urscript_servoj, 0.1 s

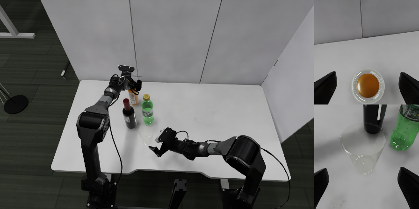R joints 58 109 -44 0 -22 -2, 244 71 92, 43 69 -58, 85 -53 0, 94. L joints -8 113 -89 0 29 0, 532 230 170, 63 -9 -77, -14 -99 0, 86. Camera -179 37 1024, 56 4 -82, 6 -100 -1
servoj([1.0177, 1.8974, -0.7667, -0.0005, -0.3837, -0.0373]) # right
rq_move(13) # right
servoj([-0.1459, 1.9733, -1.5565, 0.0060, 0.5096, -0.0072]) # left
rq_move(35) # left

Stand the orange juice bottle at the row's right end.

servoj([1.0003, 1.7542, -0.6083, -0.0124, -0.3980, -0.0306]) # right
rq_move(11) # right
servoj([-0.1451, 1.9731, -1.5550, -0.0060, 0.5050, 0.0106]) # left
rq_move(143) # left
